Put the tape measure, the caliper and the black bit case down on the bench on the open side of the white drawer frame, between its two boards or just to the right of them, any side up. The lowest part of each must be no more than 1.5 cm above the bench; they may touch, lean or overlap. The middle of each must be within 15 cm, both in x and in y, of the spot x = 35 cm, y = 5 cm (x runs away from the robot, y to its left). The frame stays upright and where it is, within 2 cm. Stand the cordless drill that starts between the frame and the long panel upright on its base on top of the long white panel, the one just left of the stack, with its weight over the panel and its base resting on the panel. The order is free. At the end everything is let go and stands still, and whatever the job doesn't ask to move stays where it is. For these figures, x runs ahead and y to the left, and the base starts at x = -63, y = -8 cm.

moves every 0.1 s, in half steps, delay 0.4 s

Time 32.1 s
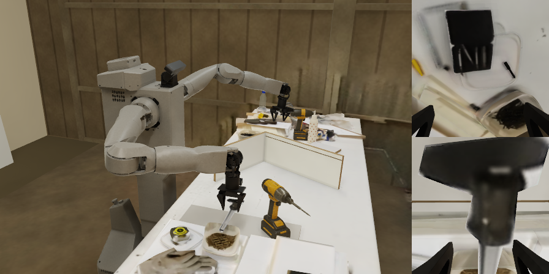C520 R526698573497599487594499467059e424636548 L623687840489599494414487451089e527605824 E500536

R525504572501494502490
R529504570500494500490
R533504569500494500490
R536506566500492500490
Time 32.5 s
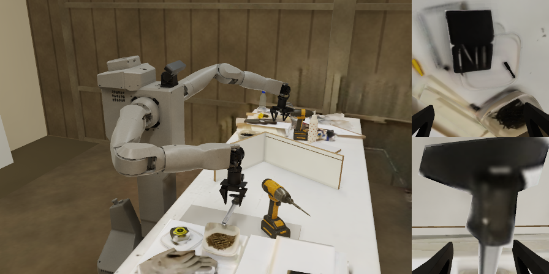C520 R529700587496599487594499467059e432638550 L623687840489599494414487451089e527605824 E500536

R538506565500492500490
R541508560500494500490
R544508559500494500490
R548508558500494500490
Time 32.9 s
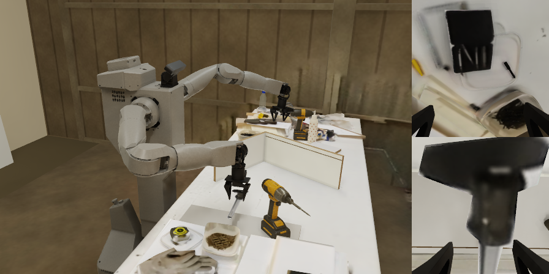C520 R535702603497599487596500472059e445640553 L623687840489599494414487451089e527605824 E500536

R548508558
R551508555499494498490
R555508554499494498490
R554508550498494501490
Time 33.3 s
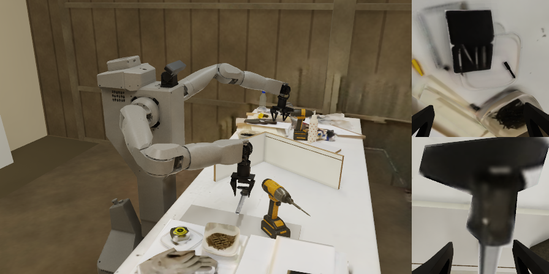C520 R542705613497599487597500476059e456642557 L623687840489599494414487451089e527605824 E500536

R555508552498494501490
R557508553500494500490
R556508551500494500490
R556510551500494500490
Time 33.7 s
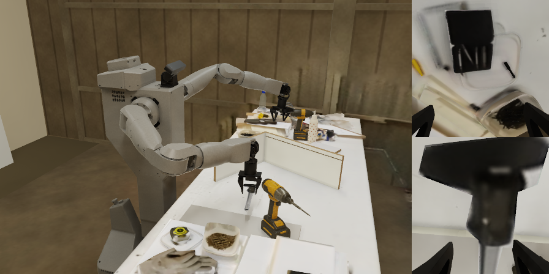C520 R553708625498599487598500479059e470644565 L623687840489599494414487451089e527605824 E500536

R556508551500494500490
R556506551500494500490
R555508552500494500490
R555508554501494497490
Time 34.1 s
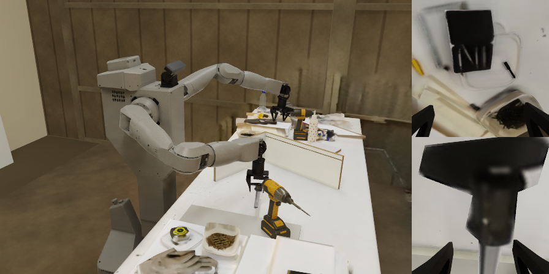C520 R563711635497599486599500484059e481646574 L623687840489599494414487451089e527605824 E500536

R555508554502494499490
R555506554
R557504553500496500490
R558504555499494498490
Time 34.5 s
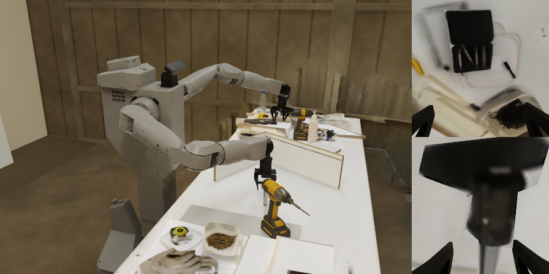C520 R572714644498599486599500487059e490648583 L623687840489599494414487451089e527605824 E500536

R558504555500494500490
R555506554500494500490
R555506554502494499490
R550506551
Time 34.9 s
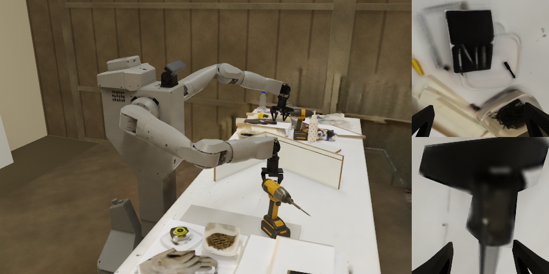C520 R583717653499599486600500490059e499651595 L623687840489599494414487451089e527605824 E500536

R534502533500498500490
R524510524
R523516518500498500490
R523520512
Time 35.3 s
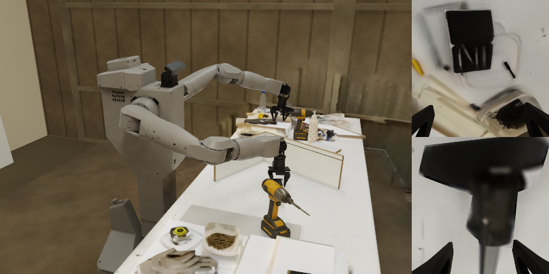C520 R593719663500599486600500495059e506652608 L623687840489599494414487451089e527605824 E500536

R515518514
R511506509
R507504502
R505506496
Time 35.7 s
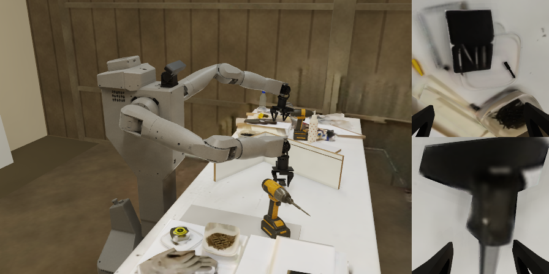C520 R598723669500599486600500496059e509654616 L623687840489599494414487451089e527605824 E500536

R504508494
R503510497
R502510499
R504508501
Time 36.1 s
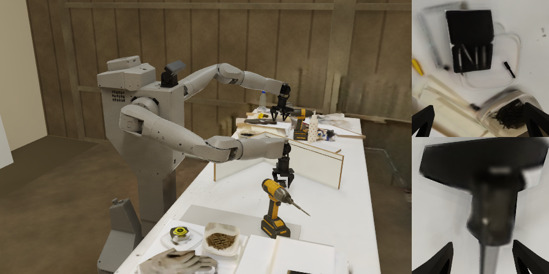C520 R600726671500599486600500497059e510656620 L623687840489599494414487451089e527605824 E500536

R504504499
R503500497500498500520
R503498495500498500520
R501500496501500502515
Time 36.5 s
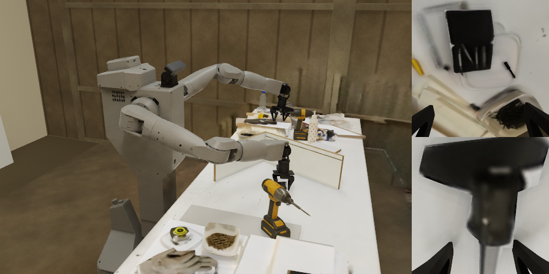C520 R600729671500599486600500496059e510658621 L623687840489599494414487451089e527605824 E500536

R496500495e498510501
R496500495
R499502496
hold
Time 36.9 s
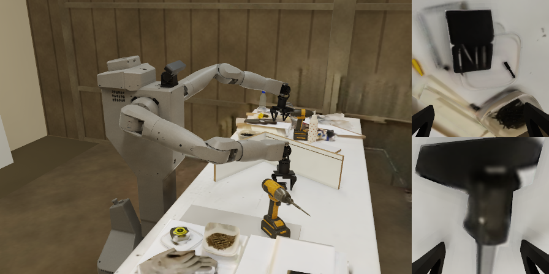C520 R601729671501599486600498498075e510658621 L623687840489599494414487451089e527605824 E500536

hold
hold
hold
hold
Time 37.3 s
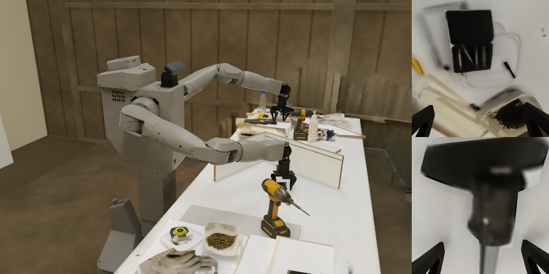C520 R600729671500599486600500497077e509659621 L623687840489599494414487451089e527605824 E500536

R492456488500500500513
R482412478500500500513
R474414460501500497507
R474430445500498494500
R458460440
R463486457
R464490461501500502500
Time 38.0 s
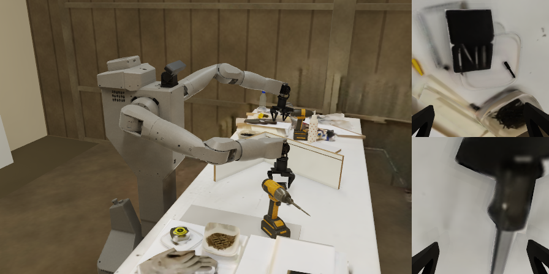C520 R596719668499599487600501498088e507655614 L623687840489599494414487451089e526605824 E500536

R460480460502498499500
R449476453502496499500
R469482457
R472478459e473474454
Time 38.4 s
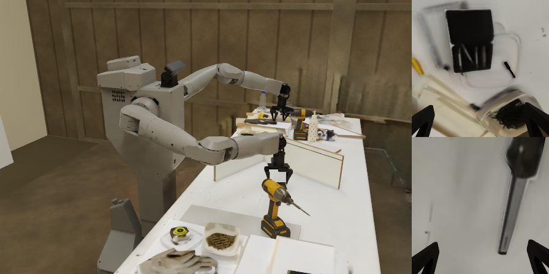C520 R590713659500599487600500499088e503651601 L623687840489599494414487451089e527605824 E500536

R464476459502498499500e466472448
R471476474
R473480461
R462482455502500499500
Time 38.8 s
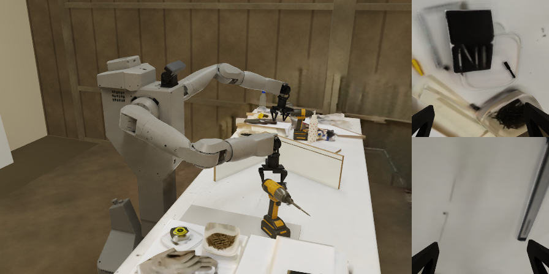C520 R581711651499599488600501500088e496649591 L623687840489599494414487451089e527605824 E500536

R472484471
R471484461501500497500
R463480457501498497500
R471482469
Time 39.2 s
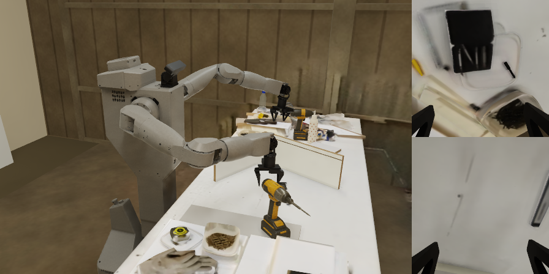C520 R573708644499599489600501502088e490645582 L623687840489599494414487451089e527605824 E500536

R473484461
R463482457501498497500e457478459
R470484472e467480471
R472482459
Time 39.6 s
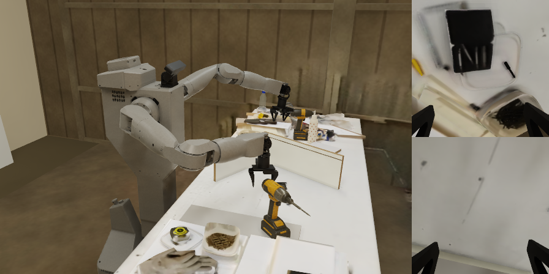C520 R566705636499600490600501503088e482644574 L623687840489599494414487451089e527605824 E500536

R464484455499498498500
R472488471
R471488461
R463488457502498499500
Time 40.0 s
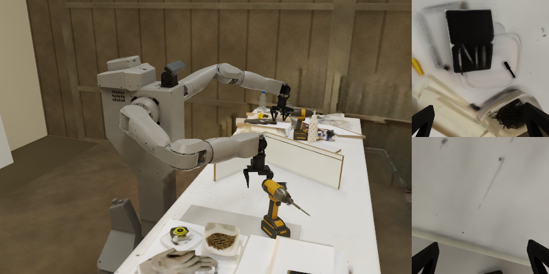C520 R561703631499600491600501503088e476641568 L623687840489599494414487451089e527605824 E500536

R450486449
R449486439502500499500
R451486440
R451486446501498497500
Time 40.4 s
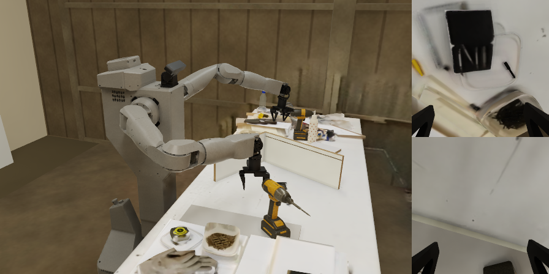C520 R554702624500600491600501505088e468640563 L623687840489599494414487451089e527605824 E500536

R451486446
R451488446502498499500
R451488444
R453490444501498497500
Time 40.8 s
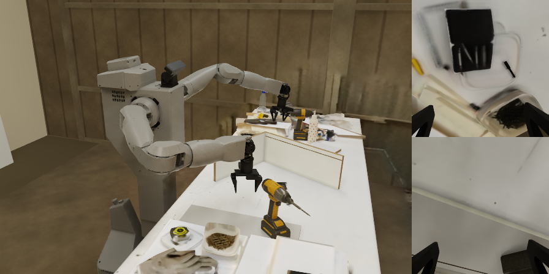C520 R544700613499600492600501507088e454639556 L623687840489599494414487451089e526605824 E500536

R451490446
R451490446502498499500
R451490446
R451490444
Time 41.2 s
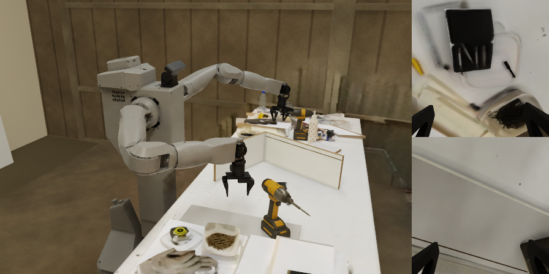C520 R533699602499600493600501509088e440637551 L623687840489599494414487451089e526605824 E500536

R451488444501498497500
R451488446
R451490446
R451490446501498497500
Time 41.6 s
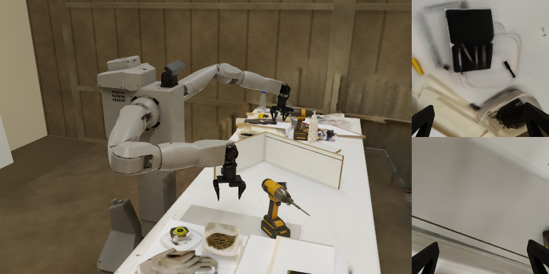C520 R522698591499600495599502511088e424636548 L623687840489599494414487451089e526605824 E500536

R449490447
R449490445502500499500
R451490444
R453490446501498497500
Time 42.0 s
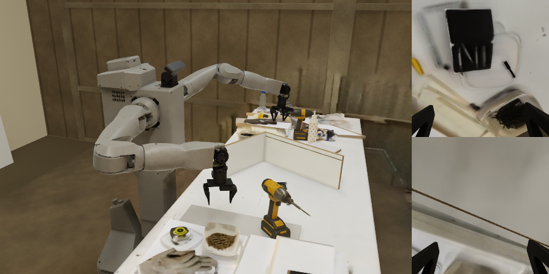C520 R513697581500600495599501513088e411635548 L623687840489599494414487451089e526605824 E500536

R451490446
R449490445502500499500
R449490447
R453490446501498497500
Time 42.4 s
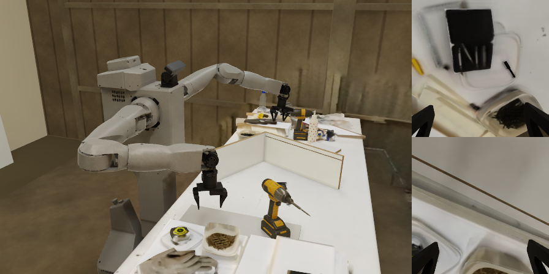C520 R502696571499600497599501514088e397633549 L623687840489599494414487451089e526605824 E500536

R452490442
R450490443
R469492464500502500500e470482510
R478492469e477480507
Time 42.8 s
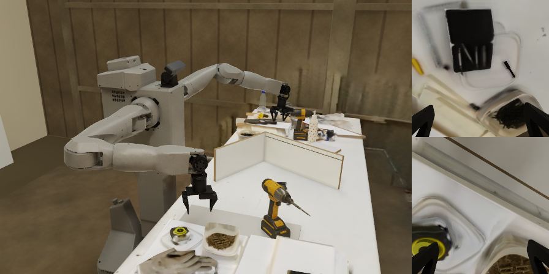C520 R492694561499600498599501517088e385632551 L623687840489599494414487451089e526605824 E500536

R474502473503496501500e479480507
R461514471
R464512472
R479502480
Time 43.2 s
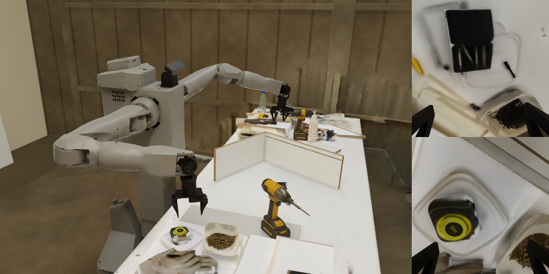C520 R485690551502600497599498517088e374630555 L623687840489599494414487451089e526605824 E500536

R489498485
R489498485
R489498485
R489498487
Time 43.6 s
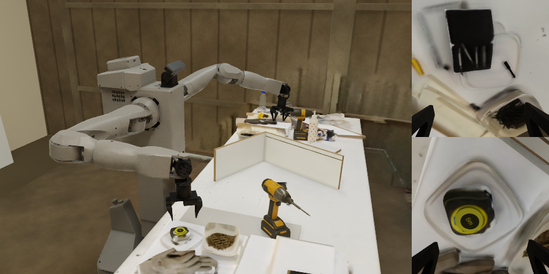C520 R479692547500600499598501518088e371627556 L623687840489599494414487451089e526605824 E500536

R492498488
R492498488
R494498487
R498500492
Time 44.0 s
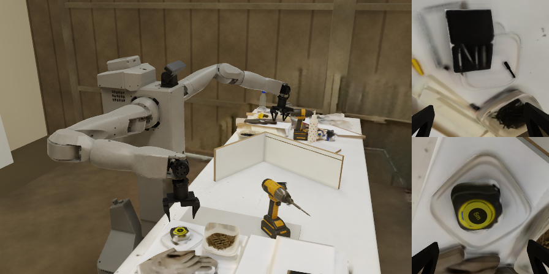C520 R476692545500600499598500519088e369627557 L623687840489599494414487451089e526605824 E500536

Re502492499
Re502492499
R498504501
R496508501
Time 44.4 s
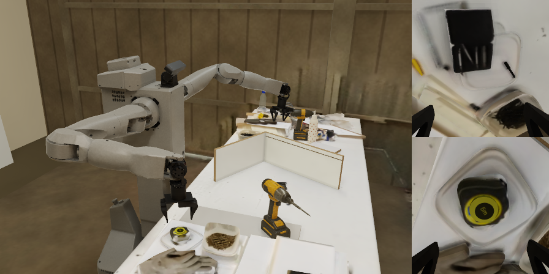C520 R474692543500600499598500518088e368626558 L623687840489599494414487451089e526605824 E500536

hold
hold
hold
hold
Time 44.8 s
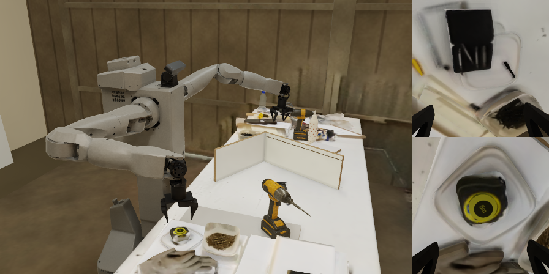C520 R475691543500600499598500518088e368625558 L623687840489599494414487451089e526605824 E500536

R502526514502492499500
R500548525502486499500
R495544523501490502500
R497540522501492502500
R503536516498494501500
R501538516500494500500
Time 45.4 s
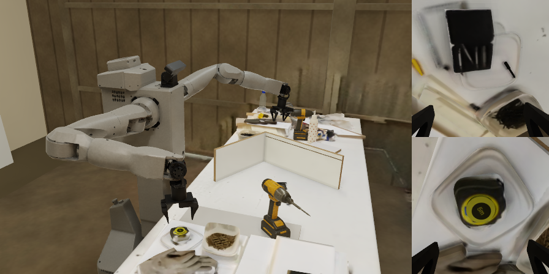C520 R475693543502600500598498521088e367625558 L623687840489599494414487451089e526605824 E500536

R499536517501494502500
R499528509
R502522506
R501522504
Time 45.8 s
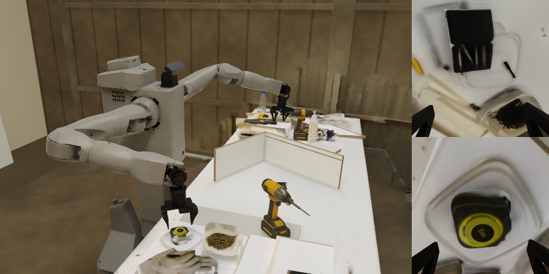C520 R475701546501600500597499525088e368626557 L623687840489599494414487451089e526605824 E500536

R501520502
R501520502
R500520500
R500518500
